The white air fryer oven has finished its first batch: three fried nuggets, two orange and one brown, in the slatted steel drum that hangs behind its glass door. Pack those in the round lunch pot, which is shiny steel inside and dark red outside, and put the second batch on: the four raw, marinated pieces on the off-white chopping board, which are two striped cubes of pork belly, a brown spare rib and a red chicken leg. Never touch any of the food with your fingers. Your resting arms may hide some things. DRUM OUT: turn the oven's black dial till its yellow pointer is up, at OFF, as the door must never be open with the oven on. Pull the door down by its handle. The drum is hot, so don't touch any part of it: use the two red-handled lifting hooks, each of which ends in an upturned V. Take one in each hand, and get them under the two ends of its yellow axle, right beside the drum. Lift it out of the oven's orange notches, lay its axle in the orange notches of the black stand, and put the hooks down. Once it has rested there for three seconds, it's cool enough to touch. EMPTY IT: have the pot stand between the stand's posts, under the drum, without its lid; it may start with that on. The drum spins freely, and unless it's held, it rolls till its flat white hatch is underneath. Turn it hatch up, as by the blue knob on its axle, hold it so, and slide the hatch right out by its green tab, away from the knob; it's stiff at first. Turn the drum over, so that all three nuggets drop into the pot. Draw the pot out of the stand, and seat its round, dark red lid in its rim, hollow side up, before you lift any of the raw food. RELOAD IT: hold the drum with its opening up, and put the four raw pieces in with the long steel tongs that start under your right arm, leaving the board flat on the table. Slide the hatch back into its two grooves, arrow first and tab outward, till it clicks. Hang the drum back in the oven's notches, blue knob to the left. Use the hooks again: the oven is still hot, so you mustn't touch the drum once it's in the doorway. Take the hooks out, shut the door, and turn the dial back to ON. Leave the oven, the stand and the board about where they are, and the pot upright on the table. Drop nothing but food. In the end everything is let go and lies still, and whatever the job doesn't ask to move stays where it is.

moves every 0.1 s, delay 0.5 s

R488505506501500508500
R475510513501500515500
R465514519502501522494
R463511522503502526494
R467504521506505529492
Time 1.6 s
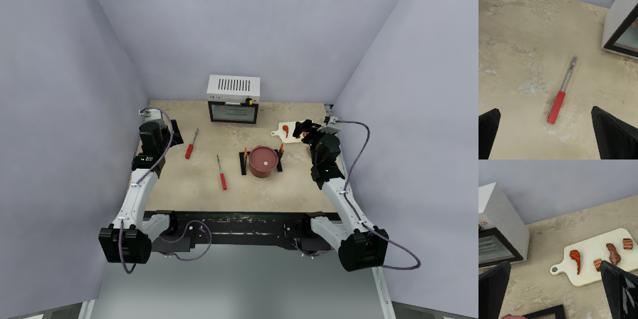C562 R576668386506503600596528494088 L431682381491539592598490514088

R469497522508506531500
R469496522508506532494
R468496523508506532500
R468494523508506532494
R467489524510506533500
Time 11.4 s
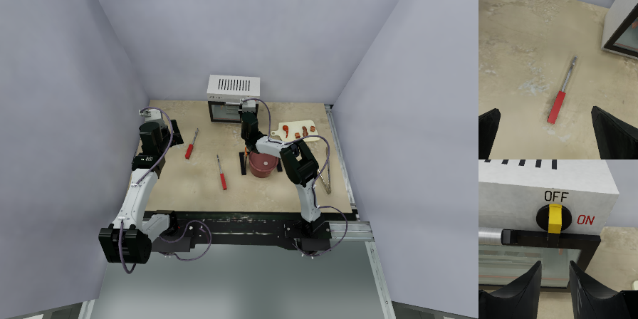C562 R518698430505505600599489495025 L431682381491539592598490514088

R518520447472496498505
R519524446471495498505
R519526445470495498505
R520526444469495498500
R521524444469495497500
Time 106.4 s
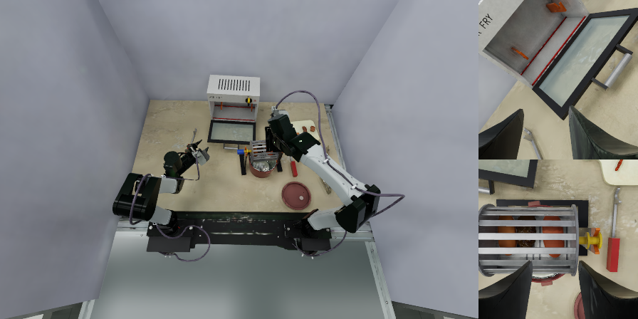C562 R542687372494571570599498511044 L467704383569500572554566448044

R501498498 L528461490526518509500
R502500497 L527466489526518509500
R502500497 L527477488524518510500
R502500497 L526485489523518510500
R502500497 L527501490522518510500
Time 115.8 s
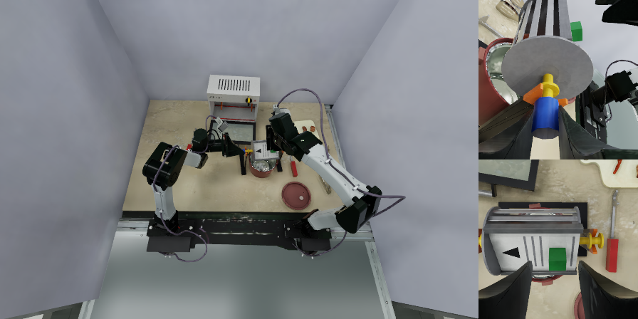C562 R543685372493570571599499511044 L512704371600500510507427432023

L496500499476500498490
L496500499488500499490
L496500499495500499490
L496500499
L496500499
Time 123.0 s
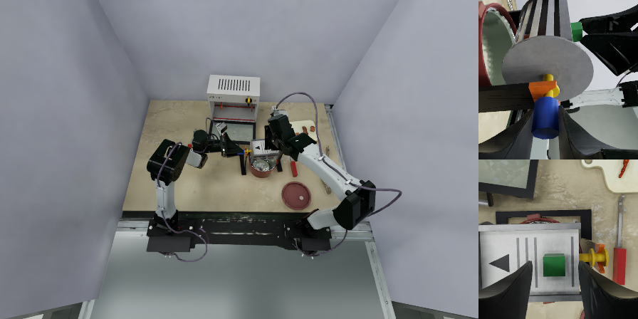C562 R542692377493569572600501508044 L511704371599500511502401484023

R499510499498499499500
R500510499498499499500
R500510499498499499500
R500510499498499499500
R499509499
R499509499
R499508500
R499507500
R499507500
R499507500
R499507500
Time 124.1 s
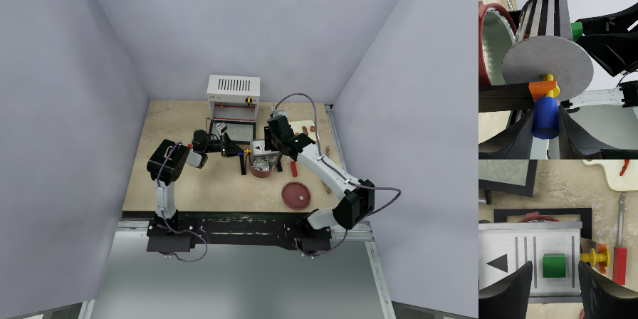C562 R542694377493570571600500509044 L511704371599500511502401484023

R499507500
R500506500
R500505499
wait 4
R502500500500500500491
R503500500500500500491
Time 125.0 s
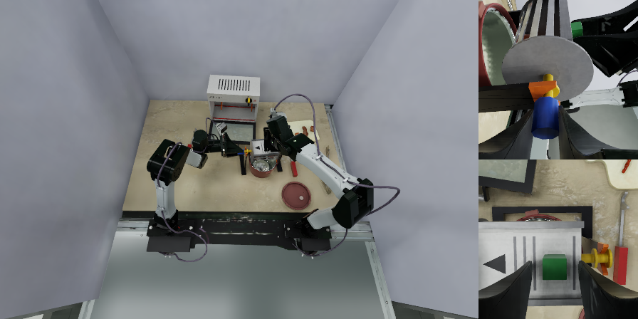C562 R542695377493571570600500510044 L511704371599500511502401484023

R506499501500500500487
R508499501500500500493
R510498501501500500495
R512497501
R520497501
R527497501
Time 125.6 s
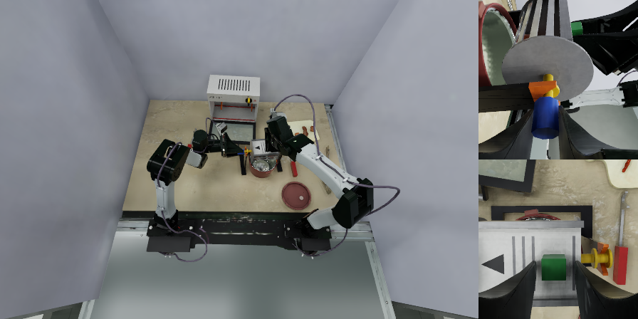C562 R542696377494572569600500510035 L511704371599500511502401484023

R537497501501504496500
R547497502501507493500
R553497502501508491479
R544497499500506492479
R536496496500502494477
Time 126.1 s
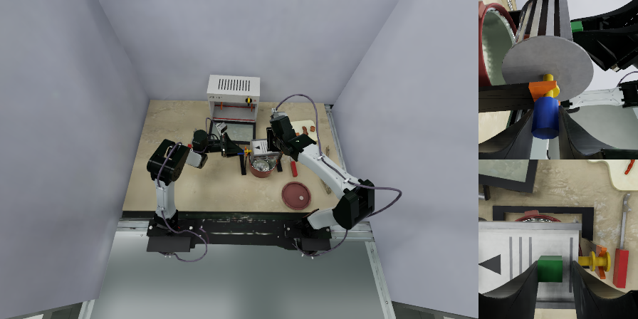C562 R543696378489571569599503513030 L511704371599500511502401485023

R535496496500501496478
R536496496500500497478
R533496497499499498478
R525496497
R514496496499497499490
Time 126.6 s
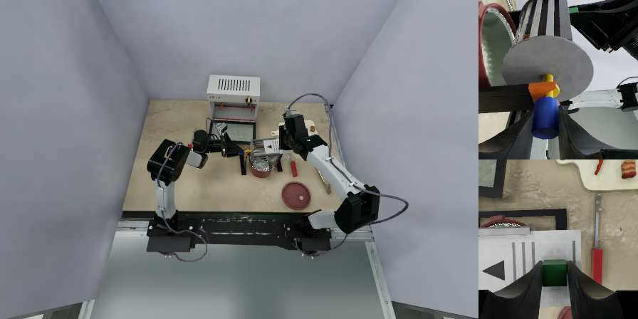C562 R556696380495571570600499507022 L511704371599500511502401485023

R511496495500497499490
R510496495
R511496495
R511494496
R509493496
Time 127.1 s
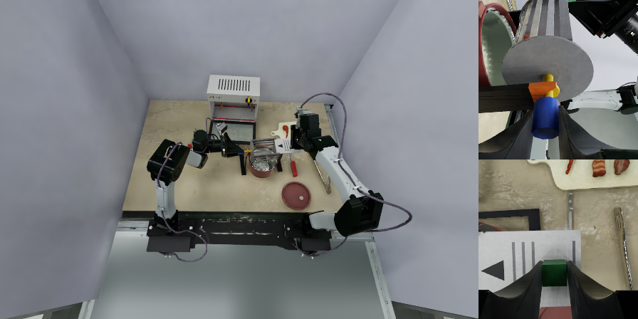C562 R569696381498571570600498505022 L511704371599500511502401485023

R508493495
R508493495
R505493495
R502494495
R500494495
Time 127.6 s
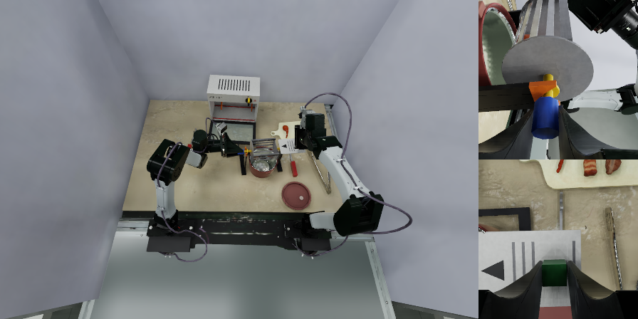C562 R573696381498572570600496506022 L511704371599500510502401485023

R499495495
R499495495
R499495495
R499494495
R499495495
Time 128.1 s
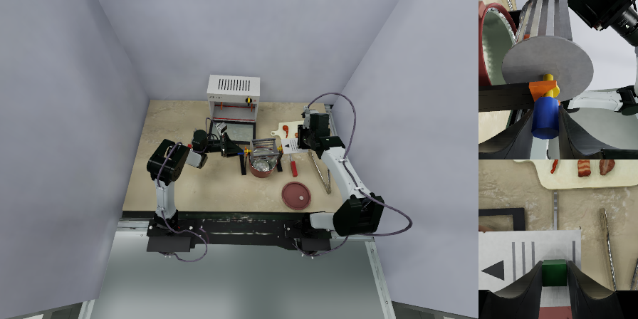C562 R576696381498571570600496506022 L511704371599500510502401485023

R500495495
R500496496
R500497496
R500497496
R500497496
R500497496
R500497496
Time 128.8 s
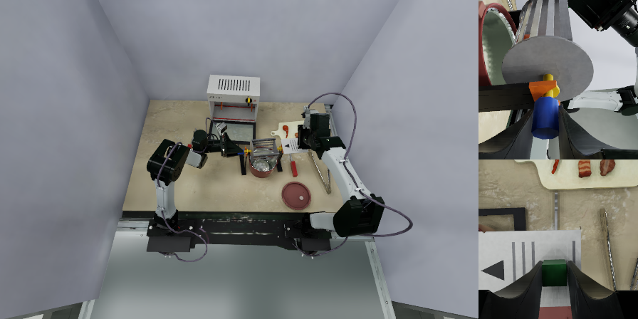C562 R576695381498571570600497507022 L511704371599500510502401485023

R500497497
R500498498
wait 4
R503486494
R507474487500498500490
R506469474501496500490
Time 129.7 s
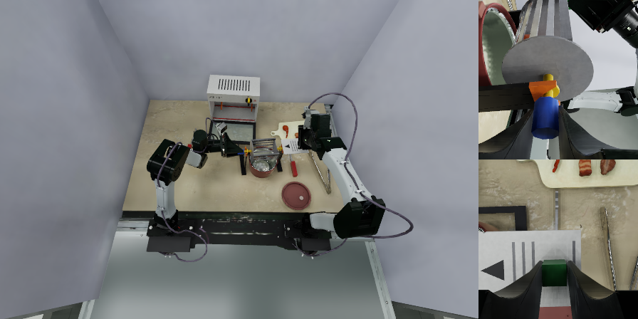C562 R576695380497571570600497507022 L511704371599500510502401485023

R502465466503494500490
R496471458503492500490
R495482469501494500490
R494491468498493500490
R491496465496492500490
R489495458497490500490
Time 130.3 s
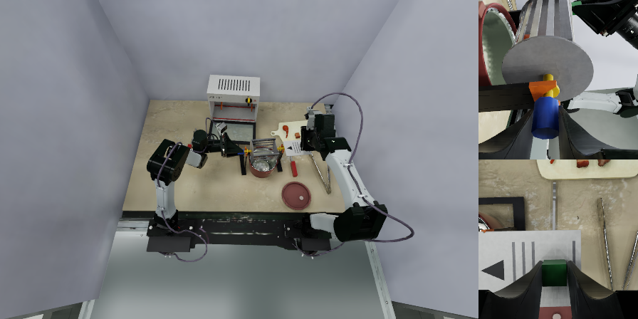C562 R578691375496572569600497508022 L511704371599500510502401485023

R490496467498492500490
R483502469498491500490
R475512471496489499490
R469517469495487499490
R467520475496489499490
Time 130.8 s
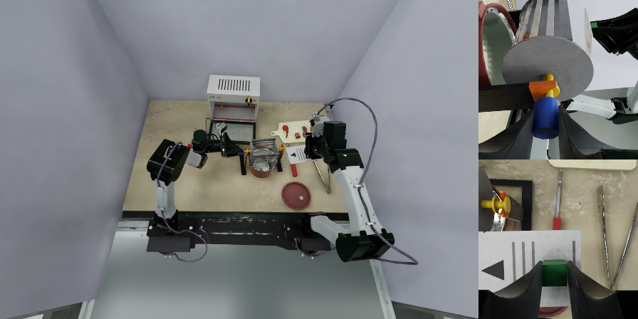C562 R577683362491570571599497515022 L511704371599500510502401484023

R466519485498491500490
R464523493498492500490
R475516501500497500490
R473514507502498501490
R468513510503497501490
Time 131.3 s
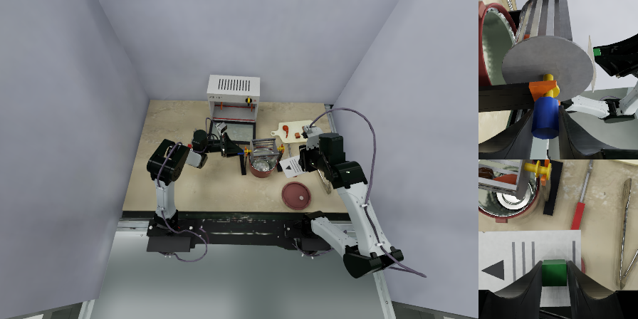C562 R567682349478569569594497533022 L511704371599500510502401484023

R459517509503494502490
R468513509502496502490
R468513510503497502490
R465512510504496503490
R457515507504493503490
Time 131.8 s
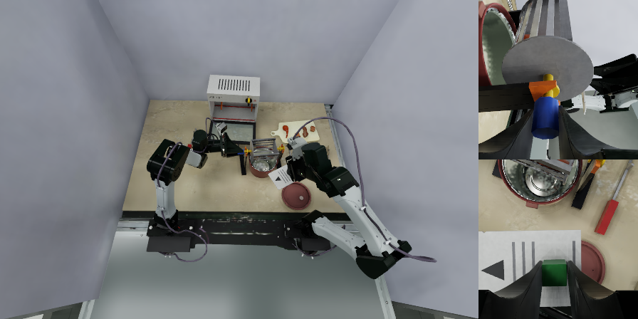C562 R555689342469572563588497547022 L511704371599500510502401484023

R466511507503496503490
R466511508503496503490
R463512508504495504490
R455517506504492503490
R464514506503494503490
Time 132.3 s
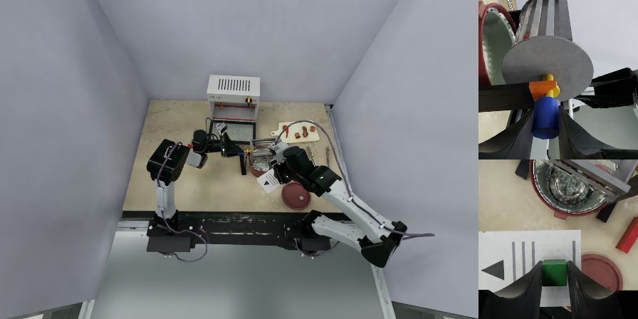C562 R543698342463573557582497558022 L511704371599500510502401484023

R463512506503494504490
R461511506504493505490
R452516503503490504490
R462514502502492503490
R461513502502491503490
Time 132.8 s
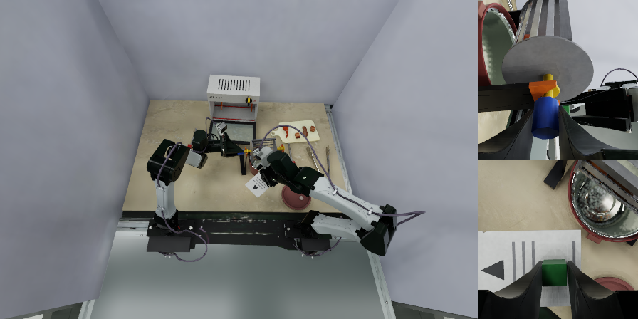C562 R530705341456573552574497567022 L511704371599500510502401484023

R459511503503490504490
R451516501503488504490
R460511501503490504490
R457508501503490505490
R453504503504489507490
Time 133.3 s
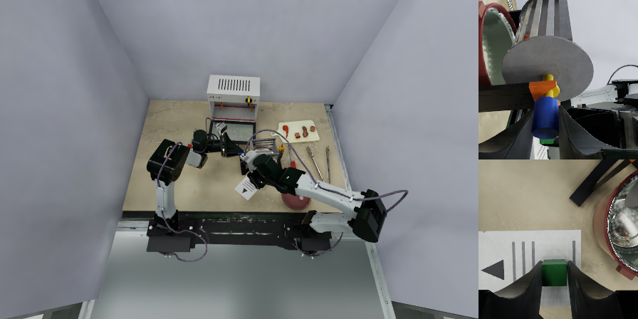C562 R518712341451573547567497574022 L511704371599500510502401484023

R446509502504487506490
R454503502503489506490
R453501503504489508490
R450501504504489509490
R445507503504488508490
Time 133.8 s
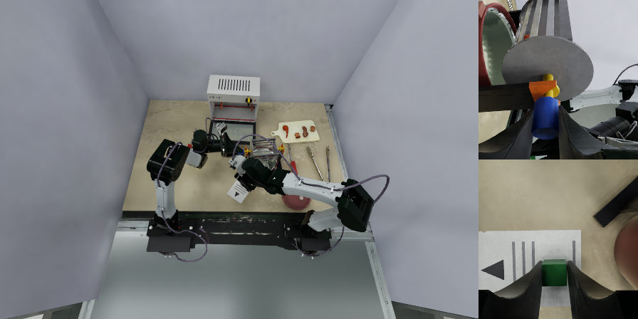C562 R508720340447574541558497581022 L511704371599500510502401484023

R454505502504490506490
R464506502504493507490
R472505504504495507490
R475508505503496507490
R480513503503497505490
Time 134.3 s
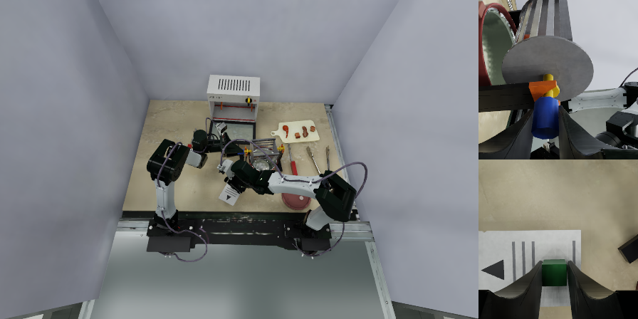C562 R496728340442574533547498588022 L511704371599500510502401484023

R484512502502498505490
R487511501502499505490
R490511500502499504490
R492512499501499503490
R493510499
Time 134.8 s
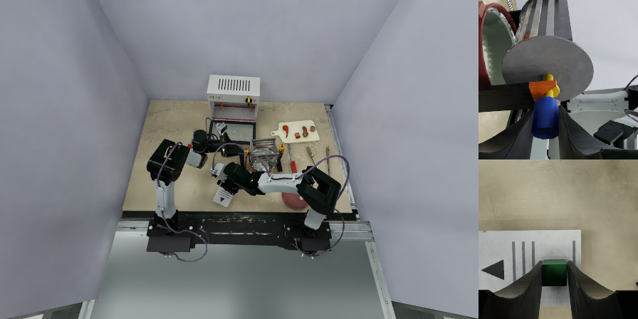C562 R488734340438573530541498591022 L511704371599500510502401484023

R493510499
R493510499
R494510499
R495509498
R495506498
